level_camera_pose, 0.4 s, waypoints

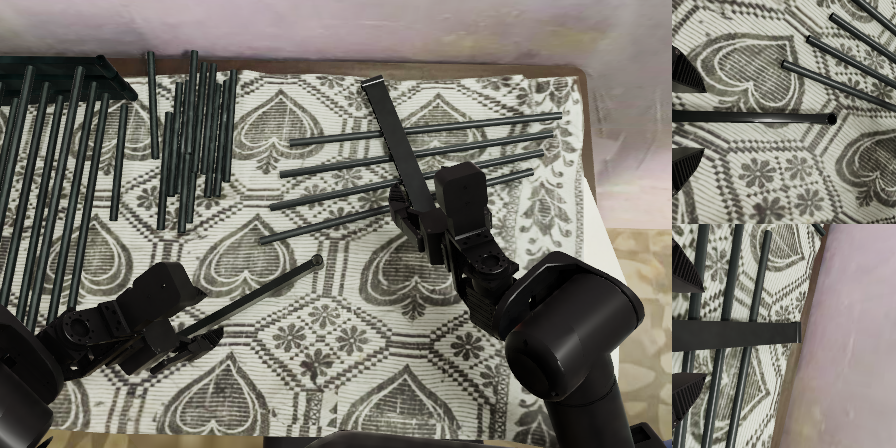R 90 777 268, -26 61 75, 95 0 32, 64. L -205 774 82, 40 89 23, 49 0 -87, 46. Camera 851, -4 96 26, 100 4 0
R522694317474561575595500532064 L449693270540589523549500413046

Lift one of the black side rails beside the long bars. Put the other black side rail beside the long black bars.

R522702318474561575594500533064 L449702271540589523549500413045
